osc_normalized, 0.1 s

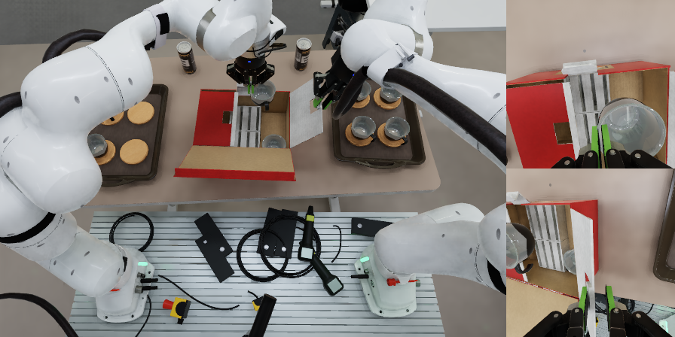R 382 -211 221, -8 35 -93, -8 -93 -35, 25. L 445 -17 220, 1 1 -100, -8 -100 -1, 6. Camera -151 -9 959, 42 0 -91, -4 -100 -1

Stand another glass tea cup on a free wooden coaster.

[0.000, 0.000, 0.000, 0.000, 0.000, 0.000, 0.45, 0.013, 0.091, -0.002, 0.000, 0.000, 0.000, 1.00]
